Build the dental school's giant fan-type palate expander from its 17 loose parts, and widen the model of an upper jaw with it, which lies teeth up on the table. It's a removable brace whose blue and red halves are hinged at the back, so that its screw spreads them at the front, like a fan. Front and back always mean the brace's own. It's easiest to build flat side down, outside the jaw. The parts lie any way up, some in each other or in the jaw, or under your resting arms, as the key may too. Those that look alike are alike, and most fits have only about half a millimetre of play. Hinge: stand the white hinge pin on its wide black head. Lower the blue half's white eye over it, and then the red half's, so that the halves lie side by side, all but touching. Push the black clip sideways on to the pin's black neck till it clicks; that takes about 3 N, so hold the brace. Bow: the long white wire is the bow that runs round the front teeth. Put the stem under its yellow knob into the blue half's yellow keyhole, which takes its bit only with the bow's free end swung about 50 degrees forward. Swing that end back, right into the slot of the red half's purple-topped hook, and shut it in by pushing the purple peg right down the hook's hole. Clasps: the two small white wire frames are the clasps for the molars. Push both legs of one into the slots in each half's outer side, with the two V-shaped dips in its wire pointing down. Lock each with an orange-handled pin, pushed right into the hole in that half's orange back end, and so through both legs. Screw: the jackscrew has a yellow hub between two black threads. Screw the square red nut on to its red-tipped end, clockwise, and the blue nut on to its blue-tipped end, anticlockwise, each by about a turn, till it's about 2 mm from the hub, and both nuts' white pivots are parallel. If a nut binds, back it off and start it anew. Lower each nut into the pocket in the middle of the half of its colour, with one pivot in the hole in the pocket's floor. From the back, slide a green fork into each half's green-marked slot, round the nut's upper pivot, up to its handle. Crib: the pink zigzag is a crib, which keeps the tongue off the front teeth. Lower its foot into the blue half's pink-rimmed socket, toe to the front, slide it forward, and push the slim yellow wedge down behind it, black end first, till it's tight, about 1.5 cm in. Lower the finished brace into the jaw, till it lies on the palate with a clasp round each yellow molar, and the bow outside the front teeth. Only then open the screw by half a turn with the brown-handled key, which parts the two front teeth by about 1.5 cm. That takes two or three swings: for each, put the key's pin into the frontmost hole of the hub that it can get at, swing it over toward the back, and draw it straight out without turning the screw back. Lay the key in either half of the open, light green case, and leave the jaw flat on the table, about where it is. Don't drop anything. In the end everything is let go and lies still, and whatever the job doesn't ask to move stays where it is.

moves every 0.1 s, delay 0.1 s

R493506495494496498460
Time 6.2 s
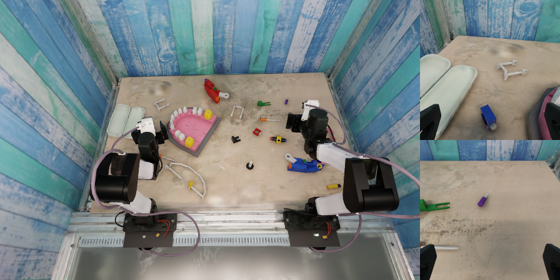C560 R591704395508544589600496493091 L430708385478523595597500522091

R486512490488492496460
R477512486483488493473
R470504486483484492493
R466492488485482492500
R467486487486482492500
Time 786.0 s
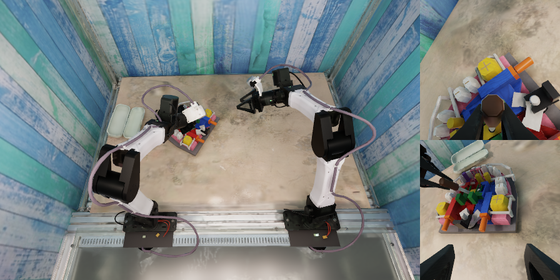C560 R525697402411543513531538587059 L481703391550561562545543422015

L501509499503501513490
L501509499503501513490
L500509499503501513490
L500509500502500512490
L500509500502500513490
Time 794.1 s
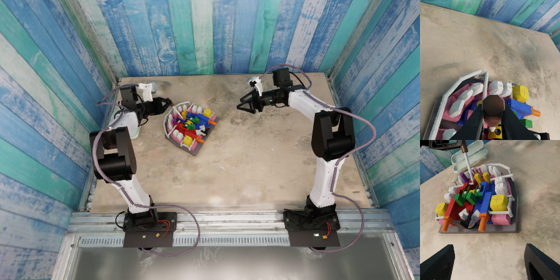C560 R525697402411543513531538587059 L451698407563544564575443465016

L510501493502505495490
L509502492501505495490
L509503491500505495490
L509504491500505495490
L509504491499505495490
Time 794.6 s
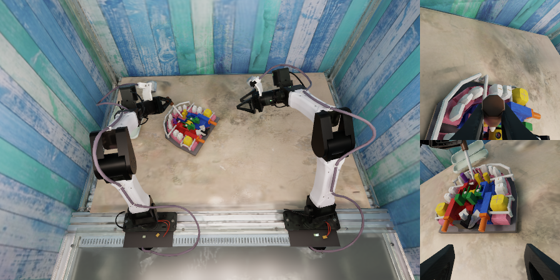C560 R525697402411543513531538587059 L451697408563542565575444464016

L509504491499505495490
L508504491499505495490
L506502493500504496490
L504501496500503498490
L502499499
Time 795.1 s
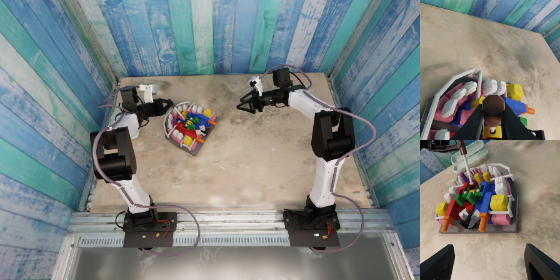C560 R525697402411543513531538587059 L453699406567540562571441462016

hold
hold
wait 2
L499500502500499499490
L499501502
L499502502500498498490
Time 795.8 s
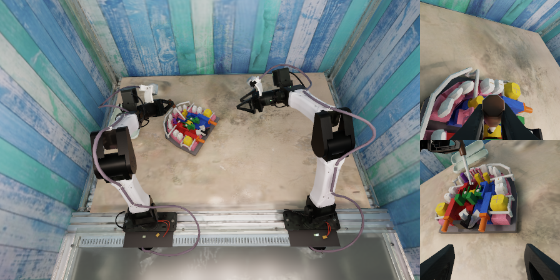C560 R525697402411543513531538587059 L453699406568539562570440461016

L499502501499498498490
L499503501499498497490
L499506499498498497490
L499508499498498497490
L500508498498498497490
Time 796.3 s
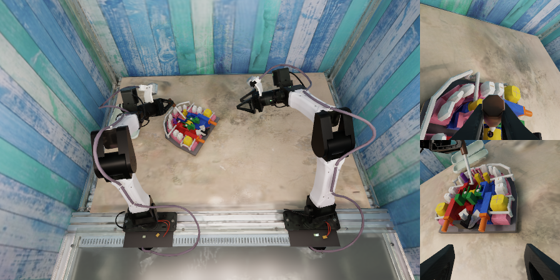C560 R525697402411543513531538587059 L453699407568538563569438463016

L499508498498499497490
L499508498498499498490
L499506498
L499505498
L499504498
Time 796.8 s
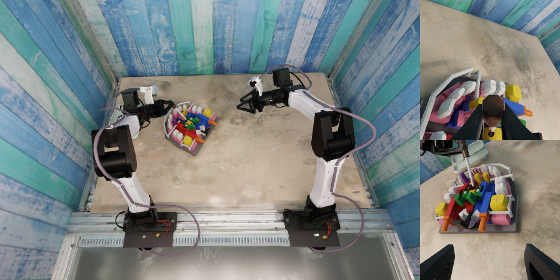C560 R525697402411543513531538587059 L453701407568538563568436464016

L498504498
L498504498
L499504498
L499503498
L498502499
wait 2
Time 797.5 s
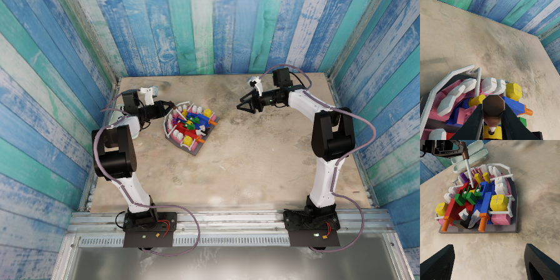C560 R525697402411543513531538587059 L453702406568538563568436465015

hold
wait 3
L501502500
L502503500
L503504499
L505504499
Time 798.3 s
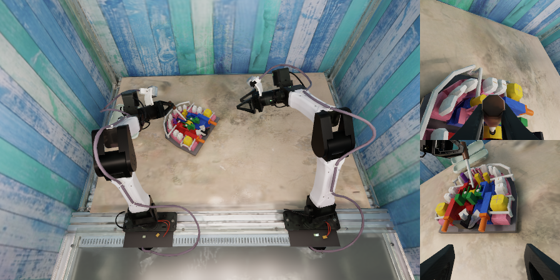C560 R525697402411543513531538587059 L453702406568538563568436465015

L505504499
L506504500
L506504500
L506504500
L507504499
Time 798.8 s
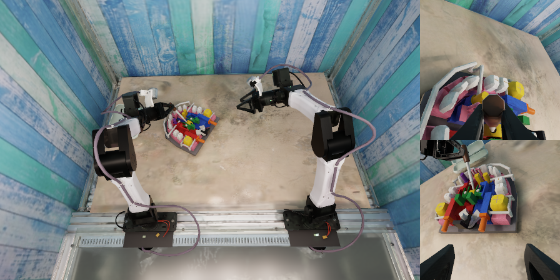C560 R525697402411543513531538587059 L453704405568537563568435465015

L507505499
L507505499
L507506499
L507507499
L507508498
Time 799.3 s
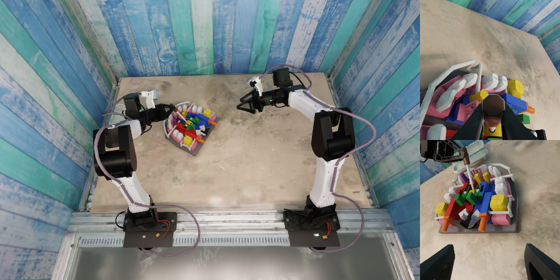C560 R525697402411543513531538587059 L455705404568536563567435464015

L506506499
L505505500
L504504501
L504504501
L503504501
L503504501
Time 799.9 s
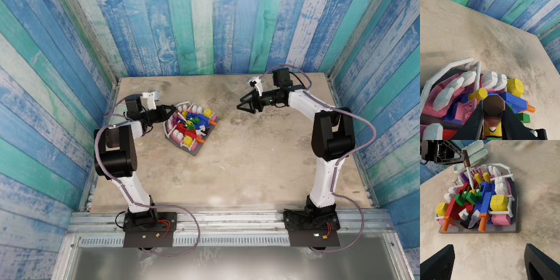C560 R525697402411543513531538587059 L456706404569536563567435464015

L502503501
L501502501
hold
hold
hold
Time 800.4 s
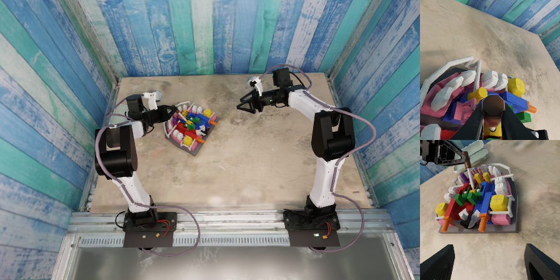C560 R525697402411543513531538587059 L456706404568537563568436465015

hold
L501499499502501504490
L502498498506502507490
L504496497508503509490
L504493497510504510490
L504490496511504511490
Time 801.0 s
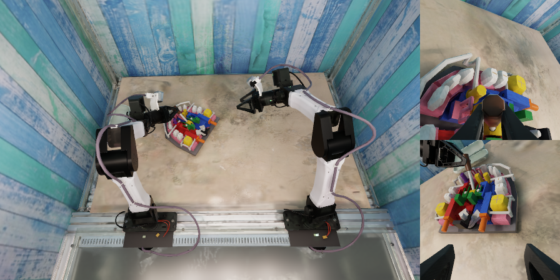C560 R525697402411543513531538587059 L458707404568538562569439462016

L505490495512504512490
L505489494512504513490
L505490494512504513490
L506490494512505513490
L506491494512505513490
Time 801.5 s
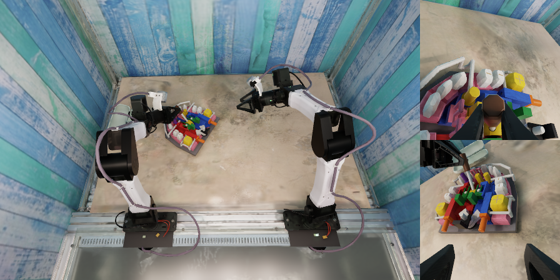C560 R525697402411543513531538587059 L461705402567540563573452452015

L506491494511505513490
L506492494511505513490
L506492493511505513490
L506493493511505513490
L506493493510505513490
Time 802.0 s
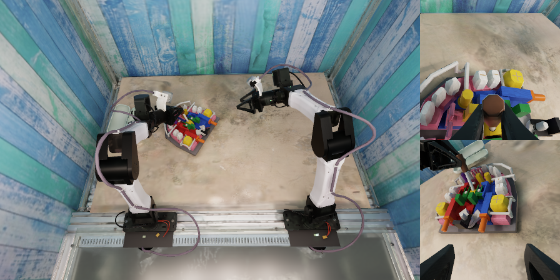C560 R525697402411543513531538587059 L464704401566541563575466444015

L506493493510505513490
L506494493510506513490
L506494492510506513490
L506495492509506513490
L506495492509505513490
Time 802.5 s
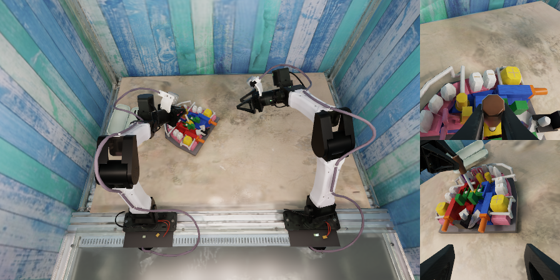C560 R525697402411543513531538587059 L467703399564544563575481437015

L506496492509505513490
L506496492509506513490
L505496492509506513490
L506496492508506513490
L506497492508506513490
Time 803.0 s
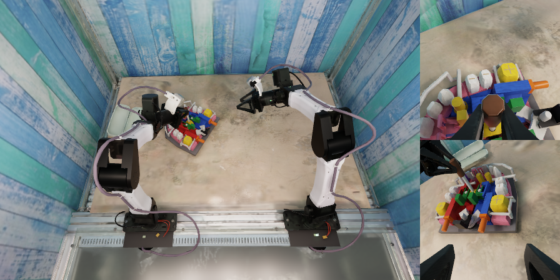C560 R525697402411543513531538587059 L470702398562548563572497431015

L505497492508505513490
L505498492508505513490
L505498492508505513490
L505498492507506513490
L504499492507506513490
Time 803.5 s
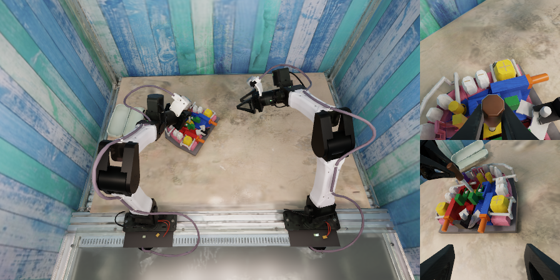C560 R525697402411543513531538587059 L473702396559551563568512427015

L504499492507506513490
L505499492506505513490
L504499492506505514490
L504500493506505514490
L503500493506505513490
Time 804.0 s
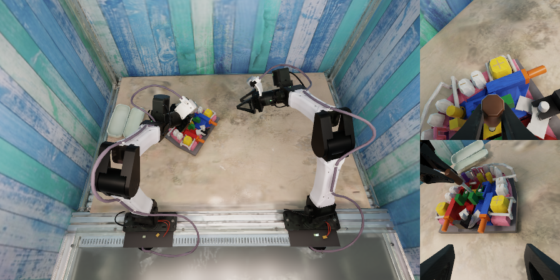C560 R525697402411543513531538587059 L477703394555555563560526424015

L503500493505505513490
L503500493505505513490
L503501493505505513490
L502501494505504513490
L502501494504504514490
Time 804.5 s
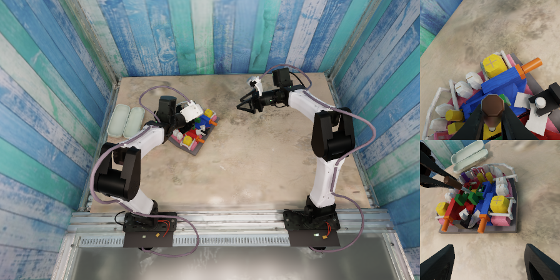C560 R525697403411543513531538587059 L479705393550559563551539423015

L502501494504504514490
L502501494504504514490
L501502495503504513490
L501502495503504513490
L500502496503503513490
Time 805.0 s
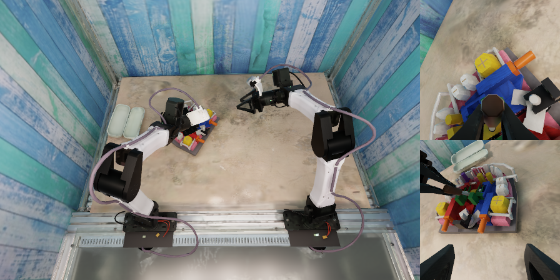C560 R525697402411543513531538587059 L482707391544563564539550423015

L500502496503503514490
L500502497503503514490
L500503497502503514490
L500503497502503514490
L500503498502503514490
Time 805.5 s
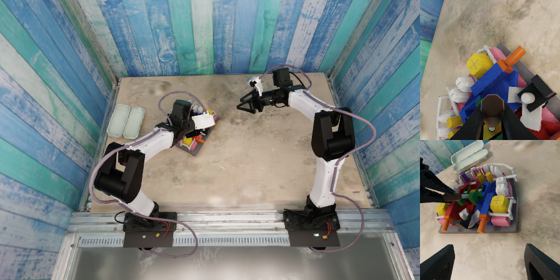C560 R525697403411543513531538587059 L485709389537567565527559424015

L500503498501502514490
L499504498501502514490
L499504498501502514490
L500504498501502514490
L500503498500502512490
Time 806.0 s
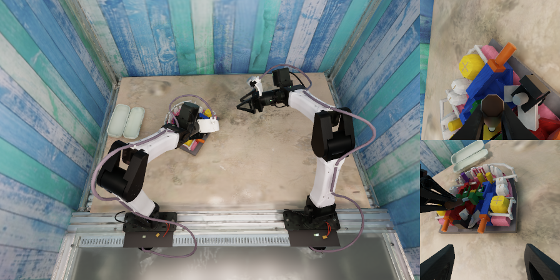C560 R525697402411543513531538587059 L487711388530570565515564425016

L501503498500502510490
L501501498499502508490
L500500499499501505490
L499498499498501503490
L499497499
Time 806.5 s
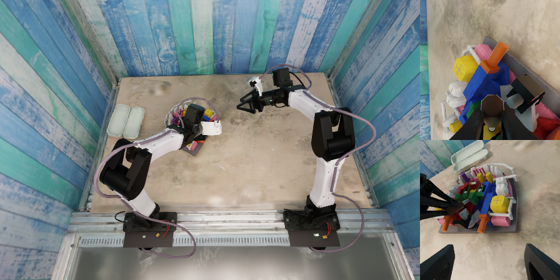C560 R525697403411543513531538587059 L487713387525571566508566426015

L498497499
L499497499
L499497500
L499498500
hold
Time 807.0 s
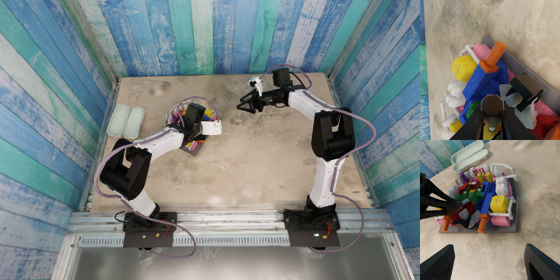C560 R525697402411543513531538587059 L487713387524573564507565424015

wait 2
L502498498
L503497497500499500490
L505495496
L506493495
L506492495
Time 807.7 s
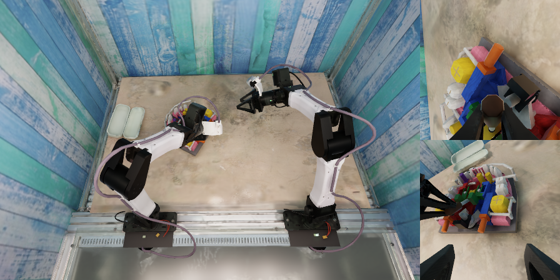C560 R525697403411543513531538587059 L489712386524573563505564424015

L507491495500497499490
L507490495500497498490
L507490494500497498490
L509488493501497497490
L513484492501497497490
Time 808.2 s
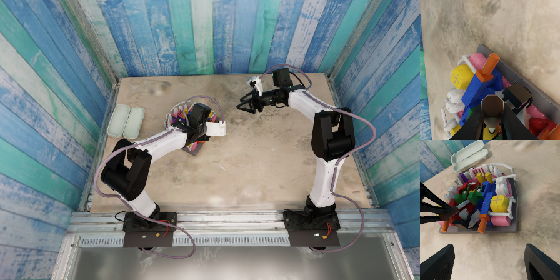C560 R525697403411543513531538587059 L492711384524575562504563422015

L511479495501497492490
L509472501502497487490
L503468506501496482490
L501465507501496479490
L498464509501495477490
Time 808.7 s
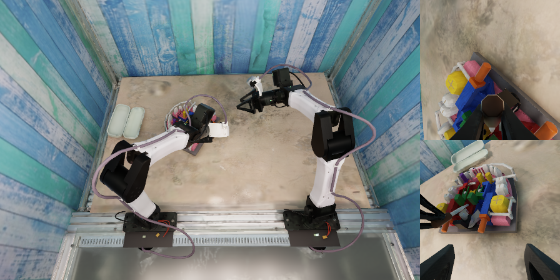C560 R525697403411543513531538587059 L493708382529575560512559420015

L498464509501495477490
L498467509500495477490
L497468509500496477490
L497469509499496476490
L497467509500496476490
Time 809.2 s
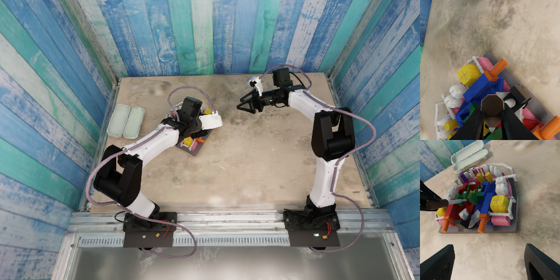C560 R525697403411543513531538587059 L489703384538572558528551419015

L495466511499495474490
L492465513499493472490
L488464516498492471490
L485464517498491471490
L483465518498490472490
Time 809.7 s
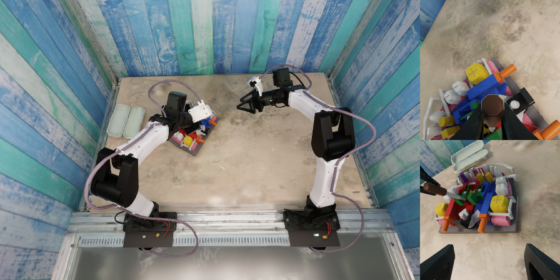C560 R525697403411543513531538587059 L484698387551565556547533418015

L481466519498489473490
L484467518498491473490
L486468518498492472490
L487470519497492472490
L486473520497492473490
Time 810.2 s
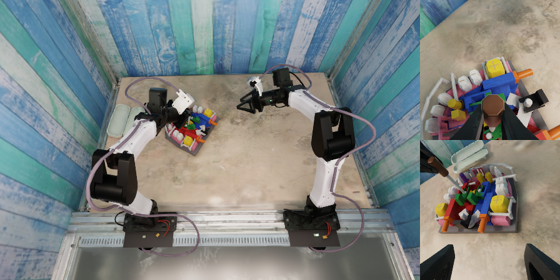C560 R525697403411543513531538587059 L473694392557557559568509427015

L486478521495493473490
L485482521494493474490
L485485521494493475490
L484485520494493475490
L484487520494493476490
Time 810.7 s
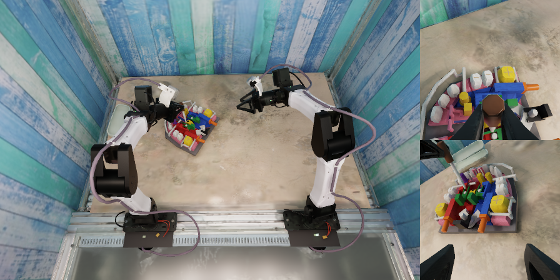C560 R525697403411543513531538587059 L464694398562550560576479439015

L483488520493493476490
L484491519492493477490
L484493519492493477490
L484495518492494478490
L484497517492494480490
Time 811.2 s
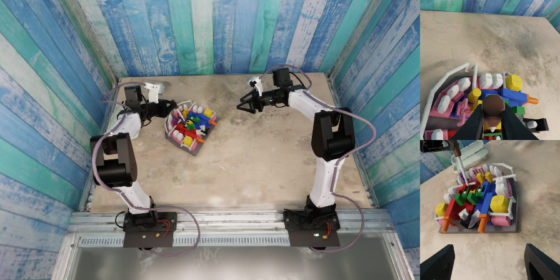C560 R525697403411543513531538587059 L455697404565545561575450457015

L490493514496497485490
L493491512499498488490
L494491512501499490490
L497494509504500493490
L500497507505501495490
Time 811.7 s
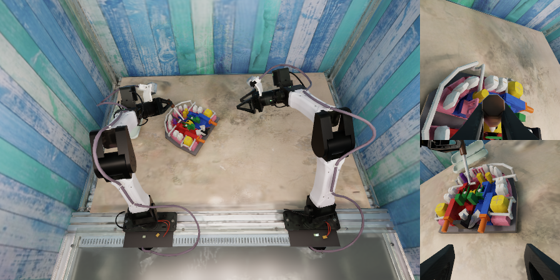C560 R525697403411543513531538587059 L451700407566543561570437468016

L503496505506502497490
L505498502506502497490
L506502500505502497490
L506503499505502498490
L507507497503502498490
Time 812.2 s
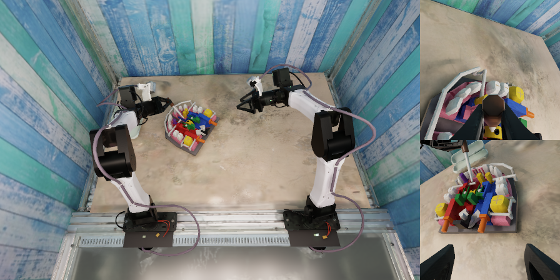C560 R525697403411543513531538587059 L451699408566541563570437467016

L507507496503502498490
L507507497503502498490
L506505497503502498490
L505503499503502498490
L505502499503502498490
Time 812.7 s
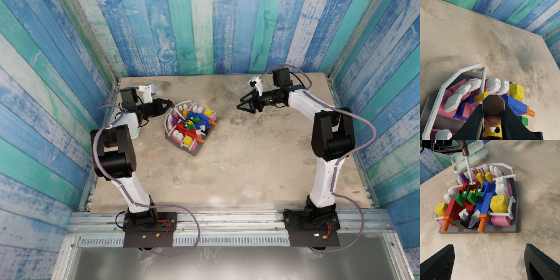C560 R525697403411543513531538587059 L452701407567541562570436467016

L504503499503502498490
L504503499503502498490
L504502499503502498490
L504499500503502499490
L503496501503502499490
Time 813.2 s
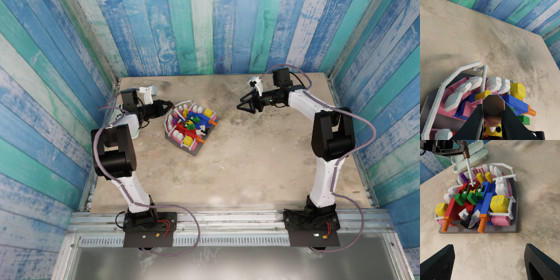C560 R525697403411543513531538587059 L452702407567540562569436467016

L502496501
hold
hold
hold
hold
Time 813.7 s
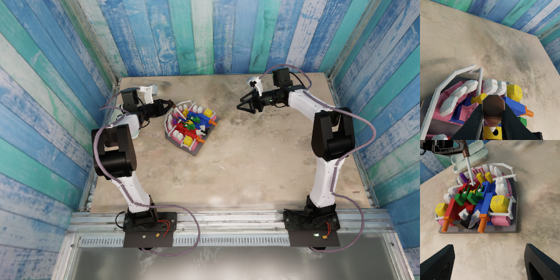C560 R525697403411543513531538587059 L453701407569538562568436464016

hold
L496496499
L494491499497500500490
L493484500497500500490
L492476501
L490467503499500501490
L489462501
L486459501499498504490
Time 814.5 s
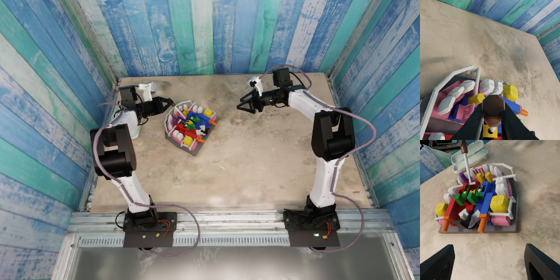C560 R525697403411543513531538587059 L452697408569540560567434467016

L483458500498497507490
L474469502496494513490
L464482504494492520490
L458497503491491524490
L455509502488491525490
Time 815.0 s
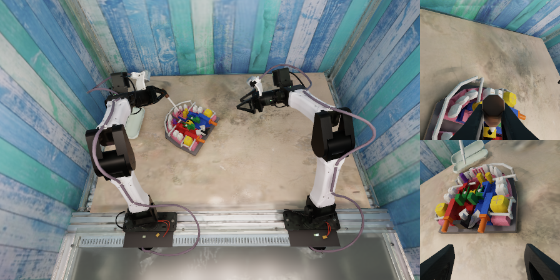C560 R525697403411543513531538587059 L445686412561549562576442472016

L454520499484492525490
L454527496481493525490
L454525492481495525490
L455520489481497525490
L456518485481499525490
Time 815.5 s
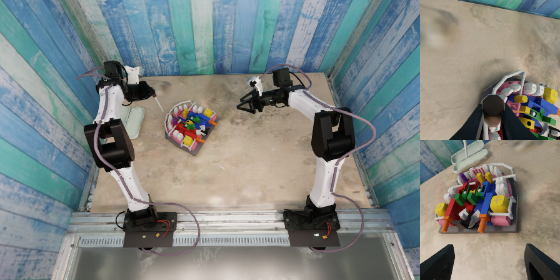C560 R525697403411543513531538587059 L431692415542572556590459485016

L456518482480500525490
L457520478479501524490
L457521475478502523490
L458521473477504522490
L458520471476505522490
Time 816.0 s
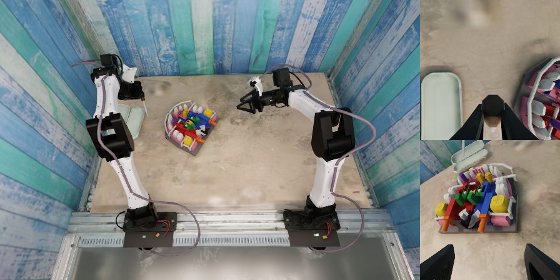C560 R525697403411543513531538587059 L418698414523589540597480489015

L459520472477506521490
L462519472478506520490
L470514473482504515490
L475513477486503512490
L479511481489502510490
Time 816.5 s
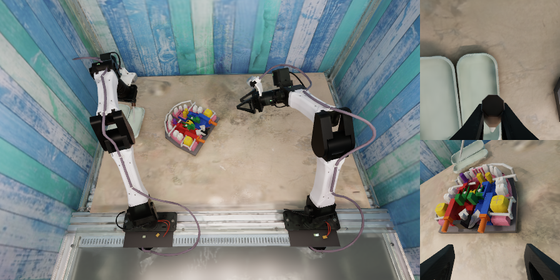C560 R525697403411543513531538587059 L408705412508597524599495486015

L480511487492502509490
L483508488493501507490
L486508487494500505490
L489508486494500504490
L490510486494500503490
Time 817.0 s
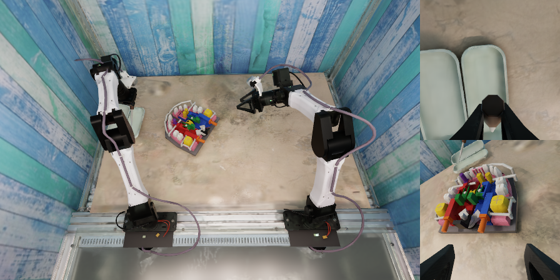C560 R525697403411543513531538587059 L407709411506598521599497484015

L491509487495500503490
L491507488496500503490
L491505489496500503490
L490499490497500504490
L489496491498500504490
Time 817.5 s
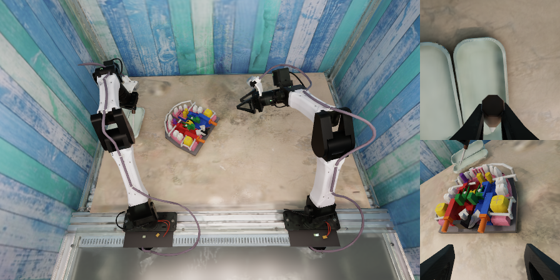C560 R525697403411543513531538587059 L407713410507598518599496484015

L490496490497499504490
L490496489497500504490
L490496489497500504490
L490496489497500504490
L491495489497499503490
L494494491498500503490
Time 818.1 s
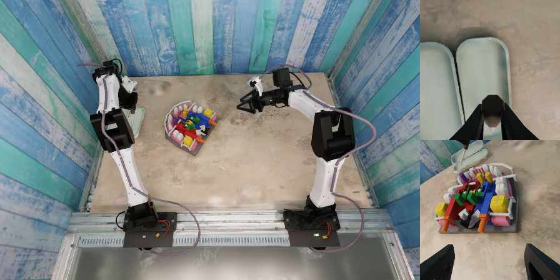C560 R525697403411543513531538587059 L405714409505598518599497484015

L497494493
L500493495
L502492497
L502491498
L502493499
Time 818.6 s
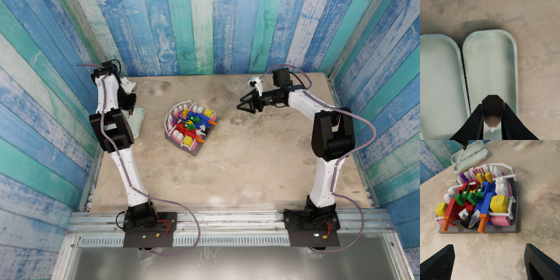C560 R525697403411543513531538587059 L404713408503599516599499484015

L502497500
hold
L501501501
L501501501
L501501501
L501501502
L501501501
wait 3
L499507503500500501509
L498513504
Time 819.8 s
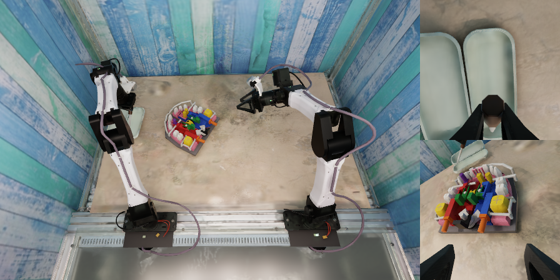C560 R525697403411543513531538587059 L404712407503599517599499484016

L499518503
L499523501
L500521503499500501500
L499515508
L499513512502500502500
